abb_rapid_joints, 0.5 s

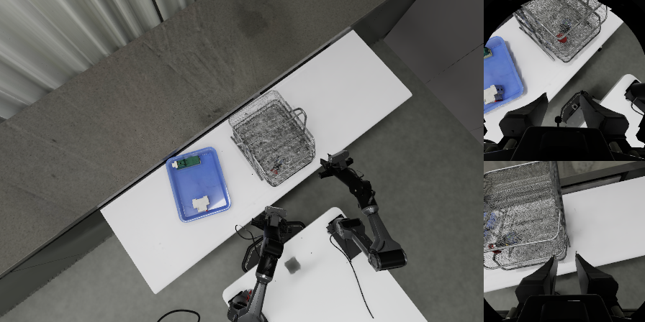R joints -26 64 -37 33 28 -37, 290 -374 171, 71 -7 -70, -17 -98 -8, 32. L joints -56 92 -79 4 53 -9, 238 -38 207, 32 -35 -88, -74 -67 -1, 56. Camera 320 49 1340, 15 -11 -98, -59 -81 0
T_ROB_R: MoveAbsJ [-25.7,64.1,-37.0,33.1,28.1,-36.8], vmax, fine, tool0;
T_ROB_R: g_MoveTo 32.0;
T_ROB_L: MoveAbsJ [-55.6,92.1,-78.8,3.9,53.1,-9.2], vmax, fine, tool0;
T_ROB_L: g_MoveTo 55.9;

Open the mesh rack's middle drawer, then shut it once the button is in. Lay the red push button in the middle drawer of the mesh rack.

Stop;
